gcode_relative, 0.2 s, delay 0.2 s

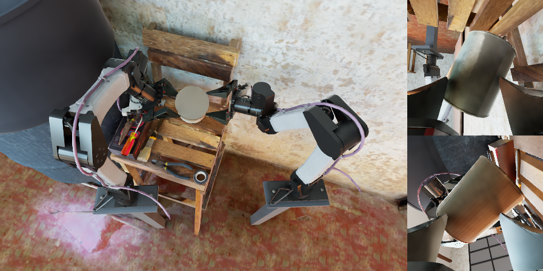R 289 0 169, 41 90 -16, -37 1 -93, 87. L 279 123 178, 1 -55 -84, 100 2 0, 87. Camera -196 39 868, 45 -2 -89, -4 -100 0

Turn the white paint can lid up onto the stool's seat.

T1 G91 G1 X-3.6 Y1.2 Z-4.1 A-0.2 B-13.2 C1.8 S87.0
T2 G91 G1 X-8.9 Y2.8 Z-7.4 A-6.0 B-13.0 C-3.0 S87.0
